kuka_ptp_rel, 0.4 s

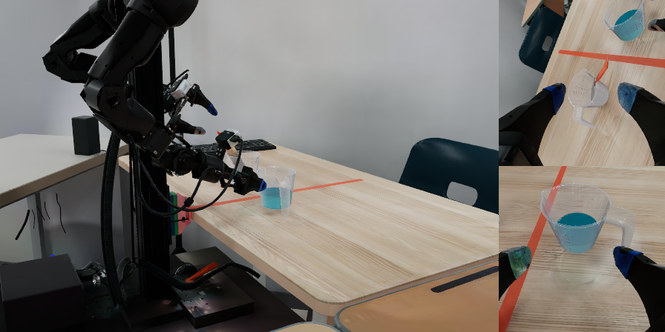R joints -34 0 -12 82 -2 -8 20, 210 -93 74, 92 9 -38, 10 -99 1, 92. L joints 47 -38 0 123 28 -14 -7, 198 110 185, 71 -53 -46, -68 -37 -63, 61. Camera -338 -1091 387, 46 85 -24, 88 -48 0

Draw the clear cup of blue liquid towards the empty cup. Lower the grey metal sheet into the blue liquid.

R: PTP_REL {A1 6.26, A2 -1.04, A3 -2.16, A4 -9.20, A5 3.20, A6 -3.34, A7 3.93}
L: PTP_REL {A1 -0.24, A2 -1.23, A3 3.85, A4 1.25, A5 9.93, A6 1.35, A7 3.76}
L: GRIP(46.0)
